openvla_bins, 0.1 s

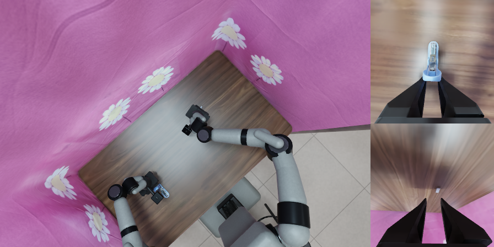R 78 -58 1158, 22 -26 94, -81 -59 3, 31. L -152 309 1133, 32 35 88, -69 73 -4, 23. Camera 1205, 0 -7 -100

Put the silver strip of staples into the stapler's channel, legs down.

129 124 128 128 128 131 86 128 128 128 128 128 128 61
